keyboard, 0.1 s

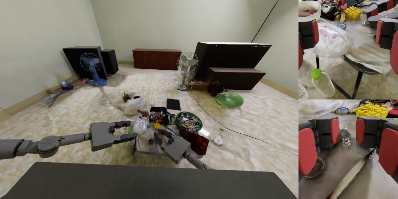R 84 751 431, -58 35 74, 79 1 62, 39. L -139 626 392, 73 50 47, 52 5 -85, 106. Base. Camera 775, 0 62 79, 100 -1 0

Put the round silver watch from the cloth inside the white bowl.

R> z21
